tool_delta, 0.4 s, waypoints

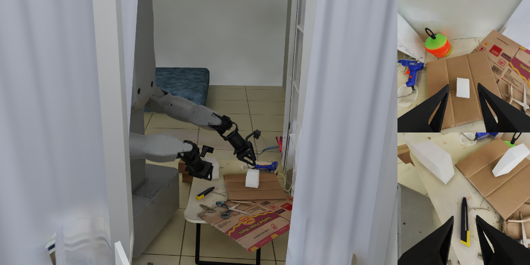R 29 861 1805, 36 78 51, 82 0 -58, 44. L 237 812 1863, 64 76 -13, -18 -1 -98, 56. Camera 940, 0 34 94, 100 0 0

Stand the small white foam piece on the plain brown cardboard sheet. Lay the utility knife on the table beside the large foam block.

R500495485502504500501 L503497487500504500501
